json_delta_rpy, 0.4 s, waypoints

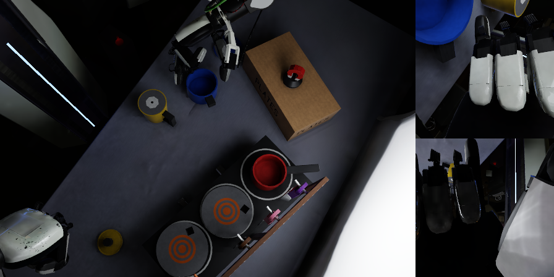R 320 -284 202, -43 -31 -85, -1 -94 35, 90, tips 39 129 71, 43 9 79, 22 74 7, 36 73 -8, 46 74 -26. L 307 224 57, 17 -20 -97, -77 -64 0, 91, tips 43 -127 68, 42 -7 73, 24 -71 8, 36 -69 -6, 50 -67 -21. Camera 542 -80 833, -16 23 -96, 82 58 0

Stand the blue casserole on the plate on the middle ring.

{"right": {"position": {"x": 0.0, "y": 0.2, "z": 0.0}, "grip": 1.00, "thumb": {"thumb_x": 0.1, "thumb_y": -0.3, "thumb_z": 0.0}, "index": {"index_x": 0.1, "index_y": 0.4, "index_z": 0.0}}, "left": {"position": {"x": 9.4, "y": -12.0, "z": -28.0}, "rotation": {"roll": 0.2, "pitch": 0.1, "yaw": 0.2}, "thumb": {"thumb_x": 0.1, "thumb_y": 0.6, "thumb_z": 0.0}, "index": {"index_x": 0.2, "index_y": -0.6, "index_z": 0.0}}}
